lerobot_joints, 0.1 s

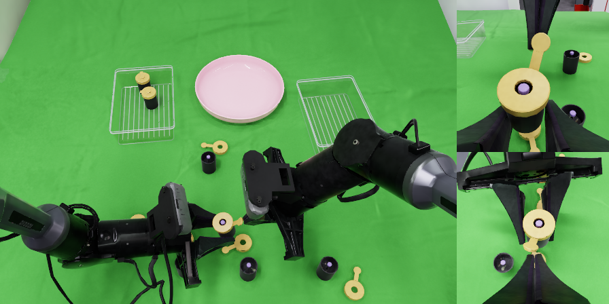R joints 27 99 -62 44 49 -104, 273 -42 139, -4 58 -81, 98 19 9, 0. L joints -26 115 -34 49 -61 -8, 275 -4 91, 30 -89 -34, -95 -29 -7, 27. Camera 9 -25 688, 57 4 -82, 6 -100 0
{"right_j1.pos": 26.8, "right_j2.pos": 99.3, "right_j3.pos": -62.0, "right_j4.pos": 43.7, "right_j5.pos": 49.4, "right_j6.pos": -103.6, "right_grip.pos": 0, "left_j1.pos": -25.9, "left_j2.pos": 115.4, "left_j3.pos": -33.8, "left_j4.pos": 49.3, "left_j5.pos": -61.0, "left_j6.pos": -7.5, "left_grip.pos": 27}

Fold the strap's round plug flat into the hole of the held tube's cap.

{"right_j1.pos": 29.8, "right_j2.pos": 99.5, "right_j3.pos": -65.1, "right_j4.pos": 41.8, "right_j5.pos": 50.4, "right_j6.pos": -98.4, "right_grip.pos": 0, "left_j1.pos": -25.9, "left_j2.pos": 115.4, "left_j3.pos": -33.8, "left_j4.pos": 49.3, "left_j5.pos": -61.0, "left_j6.pos": -7.5, "left_grip.pos": 13}
